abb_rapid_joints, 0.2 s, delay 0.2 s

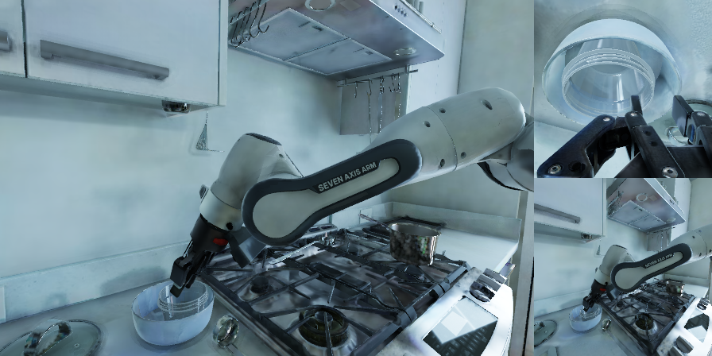R joints 49 36 7 -78 -8 144 6, 494 686 124, 28 39 -88, -79 61 2, 34. Camera -55 714 401, 93 -35 -10, -35 -94 3
MoveAbsJ [49.3,36.1,6.5,-78.2,-7.9,144.1,5.8], vmax, fine, tool0;
g_MoveTo 33.8;

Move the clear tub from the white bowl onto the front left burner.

MoveAbsJ [50.6,38.5,4.9,-74.5,-9.0,142.0,8.3], vmax, fine, tool0;
g_MoveTo 34.0;
